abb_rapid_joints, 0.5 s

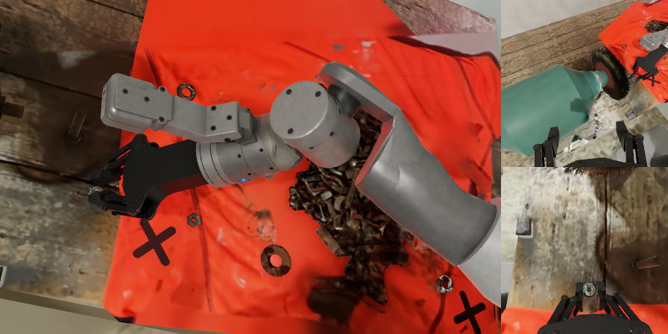R joints 74 13 -88 -78 43 38 41, 396 158 38, -7 61 -79, 99 12 0, 17. L joints 72 45 -110 -123 -59 59 -64, 256 433 298, 75 -32 -58, -38 -92 2, 72. Camera 76 237 727, 48 -30 -83, 9 -92 38
T_ROB_R: MoveAbsJ [74.4,13.4,-87.9,-77.9,43.2,38.5,41.3], vmax, fine, tool0;
T_ROB_R: g_MoveTo 16.9;
T_ROB_L: MoveAbsJ [72.4,45.4,-109.6,-122.8,-59.1,59.3,-64.0], vmax, fine, tool0;
T_ROB_L: g_MoveTo 72.4;

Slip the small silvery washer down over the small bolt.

T_ROB_R: MoveAbsJ [74.5,11.3,-88.4,-76.3,44.2,38.5,40.1], vmax, fine, tool0;
T_ROB_R: g_MoveTo 13.4;
